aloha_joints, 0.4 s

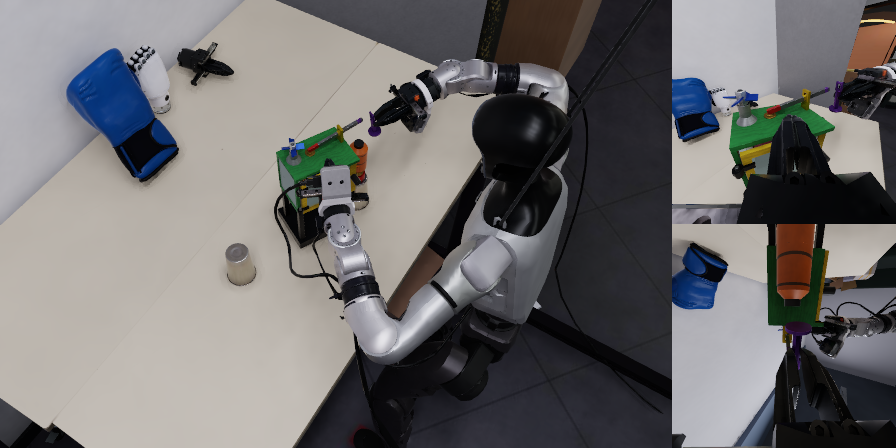R joints -37 -81 24 -13 -103 -10 -36, 313 -93 243, 47 86 -18, -88 48 -3, 9. L joints -41 71 -32 -25 -77 6 -6, 332 54 248, 63 -78 0, -78 -63 0, 0. Camera -96 729 1237, 29 -48 -83, -85 -52 0
[-0.718, 1.235, -0.554, -0.429, -1.340, 0.105, -0.111, 0.00, -0.652, -1.414, 0.421, -0.228, -1.800, -0.182, -0.633, 0.11]

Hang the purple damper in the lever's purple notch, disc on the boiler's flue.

[-0.718, 1.235, -0.554, -0.429, -1.340, 0.105, -0.111, 0.00, -0.722, -1.426, 0.528, -0.215, -1.779, -0.135, -0.610, 0.00]
